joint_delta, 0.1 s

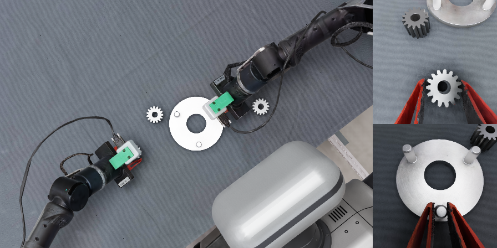R joints 7 137 -56 -31 -45 -8, 311 -66 26, 2 65 -76, 100 -1 1, 14. L joints -10 128 -68 2 40 43, 354 165 21, -1 -64 -77, -100 2 0, 42. Camera 265 63 1344, 5 -4 -100, -62 -79 0

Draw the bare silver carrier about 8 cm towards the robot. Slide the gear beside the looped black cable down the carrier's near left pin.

R500501499501500500486 L501504498504499497486
